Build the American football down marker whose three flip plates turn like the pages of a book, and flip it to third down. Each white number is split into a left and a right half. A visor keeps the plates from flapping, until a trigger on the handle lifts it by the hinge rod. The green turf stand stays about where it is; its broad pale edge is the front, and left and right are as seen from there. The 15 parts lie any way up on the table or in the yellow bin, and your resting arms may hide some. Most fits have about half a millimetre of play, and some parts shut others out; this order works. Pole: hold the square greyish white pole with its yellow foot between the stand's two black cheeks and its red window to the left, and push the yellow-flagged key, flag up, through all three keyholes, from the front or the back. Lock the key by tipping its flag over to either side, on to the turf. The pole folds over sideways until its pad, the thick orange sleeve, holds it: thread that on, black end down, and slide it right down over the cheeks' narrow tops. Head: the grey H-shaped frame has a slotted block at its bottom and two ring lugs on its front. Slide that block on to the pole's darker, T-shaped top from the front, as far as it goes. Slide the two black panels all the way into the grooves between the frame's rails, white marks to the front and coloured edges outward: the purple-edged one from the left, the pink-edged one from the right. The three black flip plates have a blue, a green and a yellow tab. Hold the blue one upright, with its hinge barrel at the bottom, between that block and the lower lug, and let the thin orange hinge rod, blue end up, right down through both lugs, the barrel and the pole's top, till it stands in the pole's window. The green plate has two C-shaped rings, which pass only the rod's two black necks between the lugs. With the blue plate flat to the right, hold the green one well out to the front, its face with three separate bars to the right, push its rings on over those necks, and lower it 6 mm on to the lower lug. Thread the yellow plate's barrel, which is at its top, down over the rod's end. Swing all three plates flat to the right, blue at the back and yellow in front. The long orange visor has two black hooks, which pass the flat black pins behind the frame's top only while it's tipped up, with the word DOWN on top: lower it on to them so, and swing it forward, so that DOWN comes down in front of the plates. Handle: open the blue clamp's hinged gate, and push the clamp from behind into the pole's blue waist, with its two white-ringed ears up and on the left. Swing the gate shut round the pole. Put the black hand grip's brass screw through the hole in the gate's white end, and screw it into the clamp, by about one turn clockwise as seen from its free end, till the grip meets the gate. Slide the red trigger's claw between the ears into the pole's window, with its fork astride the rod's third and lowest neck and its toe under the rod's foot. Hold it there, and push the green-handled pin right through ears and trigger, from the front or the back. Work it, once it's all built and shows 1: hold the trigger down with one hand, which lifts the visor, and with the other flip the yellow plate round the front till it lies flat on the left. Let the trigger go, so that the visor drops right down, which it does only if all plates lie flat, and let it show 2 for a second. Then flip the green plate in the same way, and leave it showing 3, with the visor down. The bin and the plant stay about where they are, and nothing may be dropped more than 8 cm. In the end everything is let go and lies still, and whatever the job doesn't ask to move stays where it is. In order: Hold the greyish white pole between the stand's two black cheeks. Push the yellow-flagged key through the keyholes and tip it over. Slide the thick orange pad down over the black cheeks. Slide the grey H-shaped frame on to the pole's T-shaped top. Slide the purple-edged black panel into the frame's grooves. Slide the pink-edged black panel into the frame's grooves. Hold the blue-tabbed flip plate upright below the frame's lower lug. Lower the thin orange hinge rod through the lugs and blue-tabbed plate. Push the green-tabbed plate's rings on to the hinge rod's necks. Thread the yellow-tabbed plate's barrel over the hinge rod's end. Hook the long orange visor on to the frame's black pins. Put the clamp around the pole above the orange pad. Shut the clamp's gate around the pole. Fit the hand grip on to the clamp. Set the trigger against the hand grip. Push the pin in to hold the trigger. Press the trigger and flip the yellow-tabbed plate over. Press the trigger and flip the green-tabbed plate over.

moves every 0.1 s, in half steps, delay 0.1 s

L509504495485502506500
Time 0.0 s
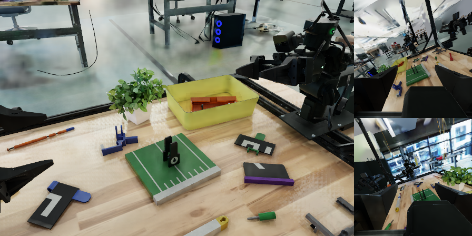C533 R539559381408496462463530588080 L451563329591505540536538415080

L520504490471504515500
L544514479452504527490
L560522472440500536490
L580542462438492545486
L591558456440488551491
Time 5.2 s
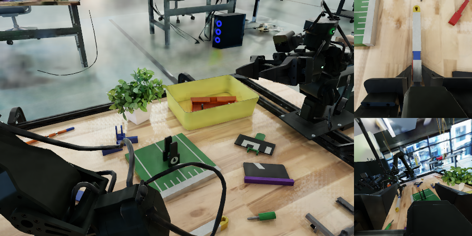C533 R539559381408496462463530588080 L493612308544586526549501413018

L501500502500500500483
hold
hold
hold
hold
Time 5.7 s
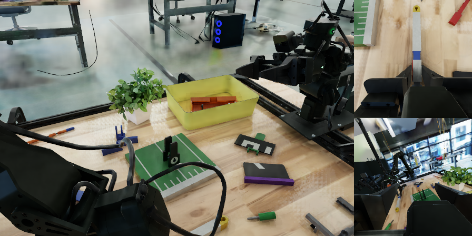C533 R539559381408496462463530588080 L493612308544586526549501413018

hold
L500474500
L500448500
L507440508485490498490
L511450516468482499490
L517456524450470500490
L519456530440464501490
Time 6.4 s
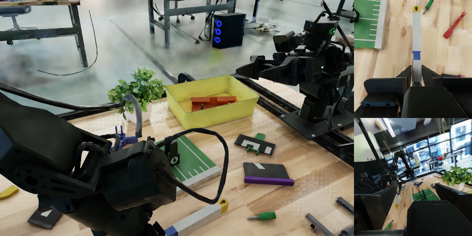C533 R539559381408496462463530588080 L495601311541590514559486420018

L516448535434460503490
L515442537434460501490
R494492495510500491500 L512432540435460500490
R489484491518500482500 L507428544437460500490
R469476474533500471488 L502418549437460500490
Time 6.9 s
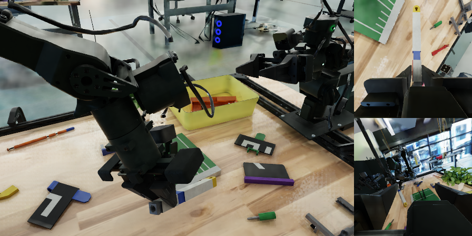C533 R539557381407502462464527589080 L498586321541588478582453466018

R451478460548500463488 L501412552435460500490
R432488439556496463484 L495410556438460502490
R422504425558492464491 L494410558442460500490
R422524419556490469488 L493430548456470500490
R426540418552490472493 L494450535469480501490
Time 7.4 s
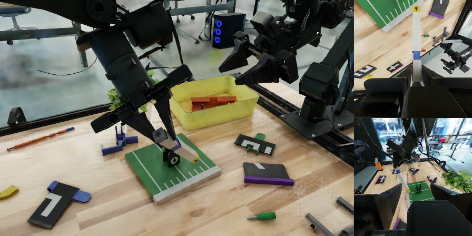C533 R524557367416544469465499594059 L498567335552573456585450518018

R436552419548490478491 L496474516485490500490
R443560421544490481494 L500490506496496499490
R459554439533492486494
R472540456524494491500
R487522479511496495500
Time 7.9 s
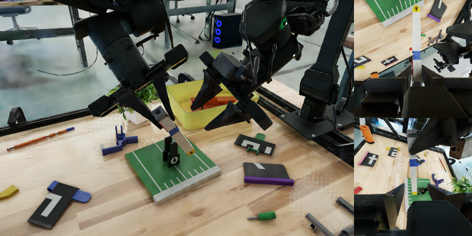C533 R510569349427567483455472585048 L498562338555569452583453529018

R496508493
hold
hold
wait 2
R485516500
R470528498
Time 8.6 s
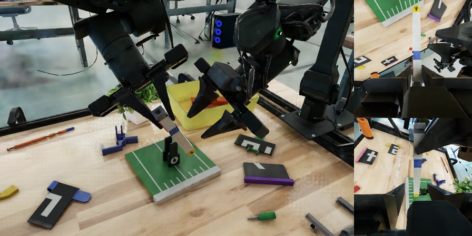C533 R509572347429568484453471583047 L498562338555568453583453529018

R464534498
R467534495499500502500
R476524495
R482516495
R493506496500500500460
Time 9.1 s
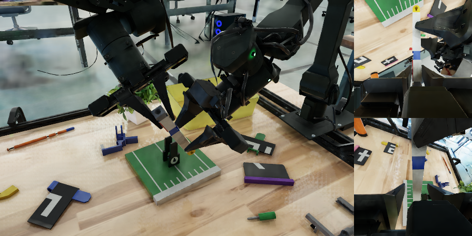C533 R501579347428568484454470584047 L498562338555568453583453529018

R498502499500500500460
R498498501500500500466
R499500498500500500483
R499498498500500500483
R499500498500500500483
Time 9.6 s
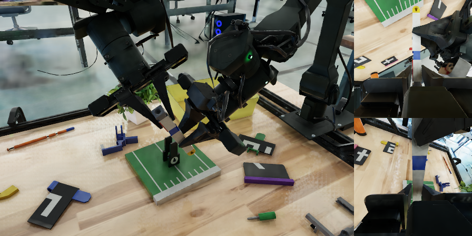C533 R501580347428568485454470584018 L498562338555568452583453528018

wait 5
L500500500500500500527
L499500498500500500527
L486484510500500500522
L471468521498500501505
L464462527
L466462525
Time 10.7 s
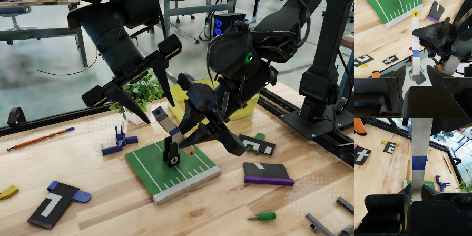C533 R501580346428568485454470584018 L494558341556568453583453529043

R518478503487496506490 L459494523510508499500
R533454507476494509490 L449526519518514499500
R544444537457492517490 L428562523528520502500
R547444567445492520490 L410574528533524505500
R493482577447492526490 L402582527533526511500
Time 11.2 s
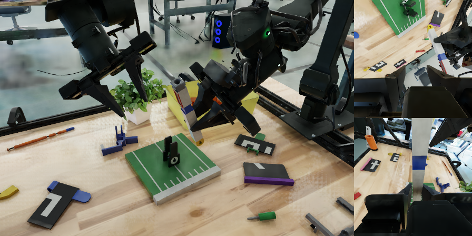C533 R509570354423553465452488587018 L478564348550576458586449510043

R441512569452490529490 L401582525529524514500
R431522548469490528490 L397580520525524520500
R443518525480490523490 L395578518521524523500
R469510507491494513490 L391572513518526526505
R490502503497496505490 L390568507515526529505
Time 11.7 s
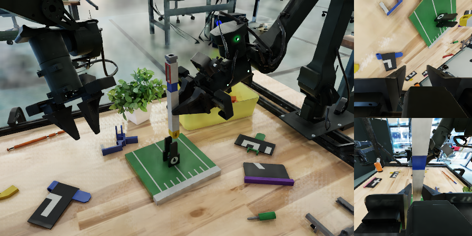C533 R496573364418526449447501585018 L452583352528590466591464481045

R502500499 L386564502512526532500
R502502499 L383562499510528533500
L381554493504530534500
L380546489502530535500
L405532488500524527500
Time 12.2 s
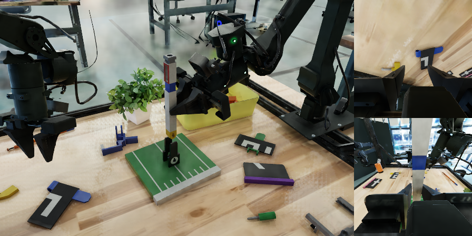C533 R496573364418526449447501585018 L423597351494595469589491456047

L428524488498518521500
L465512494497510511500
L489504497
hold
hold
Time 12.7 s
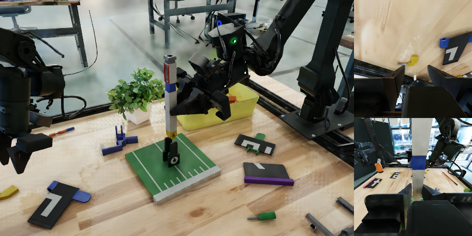C533 R496573364418526448447501585018 L414599350483594469586499449047

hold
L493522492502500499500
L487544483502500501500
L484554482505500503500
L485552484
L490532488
